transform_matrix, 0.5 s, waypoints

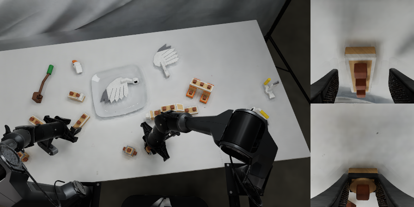R 149 34 17, -17 34 -92, -89 -46 0, 31. L 277 346 30, 39 -32 -86, 66 75 1, 56. Camera -20 -13 840, 40 1 -92, -11 -99 -6
right matrix: 0.424 -0.889 -0.175 0.149 -0.822 -0.458 0.339 0.034 -0.381 0.000 -0.924 0.017; gripper: 0.031
left matrix: -0.648 0.657 0.386 0.277 0.572 0.754 -0.323 0.346 -0.503 0.012 -0.864 0.030; gripper: 0.056

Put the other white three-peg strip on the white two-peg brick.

right matrix: 0.425 -0.888 -0.175 0.149 -0.821 -0.460 0.338 0.034 -0.380 0.001 -0.925 0.017; gripper: 0.000
left matrix: -0.650 0.663 0.371 0.280 0.573 0.748 -0.333 0.338 -0.499 -0.004 -0.867 0.014
